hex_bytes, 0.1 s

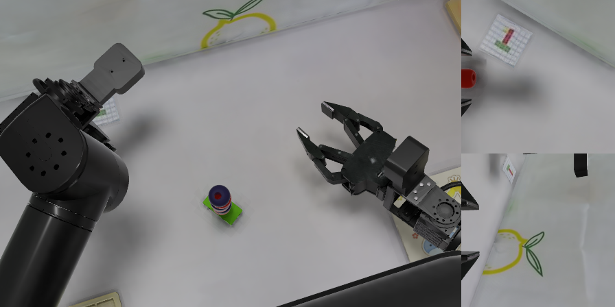R 123 804 202, -70 26 67, 69 0 72, 46. L -208 853 189, 5 99 10, 70 4 -71, 46. Camera 928, 0 98 19, 100 0 0

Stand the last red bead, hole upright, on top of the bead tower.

8008008008008008009017D27F67F27F37D07F08F4
